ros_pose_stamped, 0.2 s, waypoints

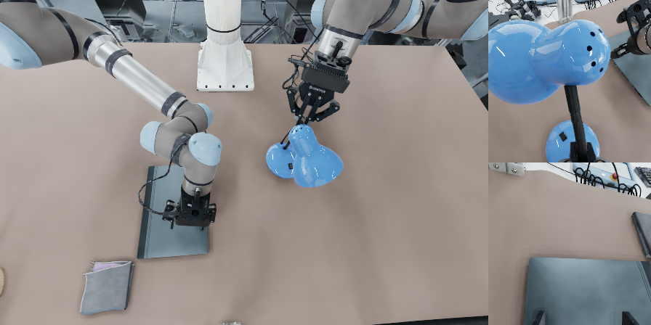R 713 -135 33, 47 -28 -84, -6 -96 29, 87. L 498 195 262, 38 -19 -91, -44 -90 0, 13. Camera 803 6 704, -42 7 -91, 6 100 5
right_pose: {position: {x: 0.7128, y: -0.1352, z: 0.0330}, orientation: {x: 0.958, y: 0.007, z: 0.246, w: 0.148}}
right_gripper: {position: 0.0871}
left_pose: {position: {x: 0.4978, y: 0.1951, z: 0.2616}, orientation: {x: 0.951, y: -0.222, z: 0.211, w: 0.048}}
left_gripper: {position: 0.0134}

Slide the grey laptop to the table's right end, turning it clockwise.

right_pose: {position: {x: 0.7142, y: -0.1333, z: 0.0338}, orientation: {x: 0.958, y: 0.010, z: 0.248, w: 0.147}}
right_gripper: {position: 0.0876}
left_pose: {position: {x: 0.4976, y: 0.1953, z: 0.2617}, orientation: {x: 0.950, y: -0.223, z: 0.211, w: 0.049}}
left_gripper: {position: 0.0000}
